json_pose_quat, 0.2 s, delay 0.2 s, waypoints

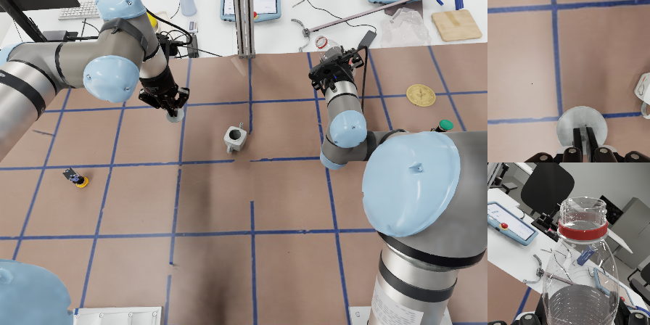R 782 -252 219, 98 -7 -21, 7 -80 60, 61. L 613 207 212, 0 0 -100, -5 -100 0, 8. Camera 179 -16 810, 41 4 -91, -1 -100 -5
{"right": {"position": [0.782, -0.252, 0.219], "rotation": [0.225, 0.743, 0.228, 0.588], "gripper": 0.061}, "left": {"position": [0.613, 0.207, 0.212], "rotation": [0.001, 1.000, -0.023, -0.001], "gripper": 0.008}}

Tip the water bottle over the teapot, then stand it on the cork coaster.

{"right": {"position": [0.809, -0.433, 0.179], "rotation": [0.195, 0.804, -0.005, 0.561], "gripper": 0.060}, "left": {"position": [0.612, 0.207, 0.212], "rotation": [0.001, 1.000, -0.024, -0.003], "gripper": 0.000}}
